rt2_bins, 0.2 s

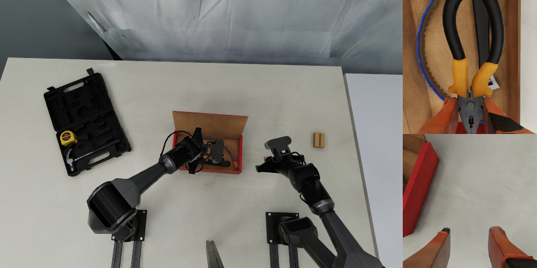R 238 -232 139, 39 10 -91, 26 -97 0, 36. L 259 40 113, 11 -6 -99, -98 13 -12, 24. Camera 60 22 971, 31 0 -95, 2 -100 0

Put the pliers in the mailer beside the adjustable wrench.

0 128 128 128 128 128 128 163 133 128 126 129 128 133 255
